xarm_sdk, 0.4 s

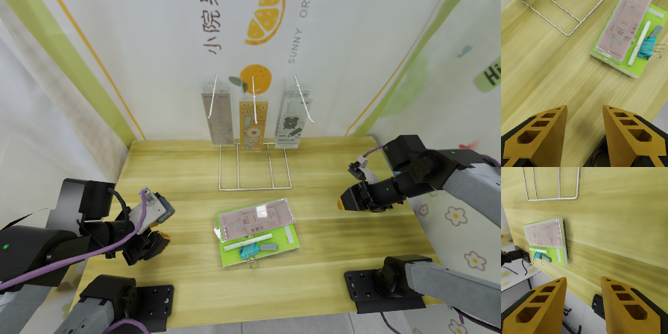R 182 -240 120, 6 53 -85, 11 -85 -52, 41. L 141 244 129, 32 -42 -85, -77 -63 2, 43. Camera -14 54 620, 56 -7 -83, -7 -100 3
right.set_servo_cartesian([182.0, -239.8, 120.1, -148.5, -6.4, 3.8])
right.set_gripper_position(377)
left.set_servo_cartesian([140.9, 244.1, 129.1, 178.4, -32.1, -50.0])
left.set_gripper_position(394)

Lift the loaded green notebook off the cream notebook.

right.set_servo_cartesian([161.9, -187.7, 87.2, -136.7, -3.6, 5.8])
right.set_gripper_position(364)
left.set_servo_cartesian([114.6, 196.8, 91.0, 178.7, -36.2, -64.3])
left.set_gripper_position(386)
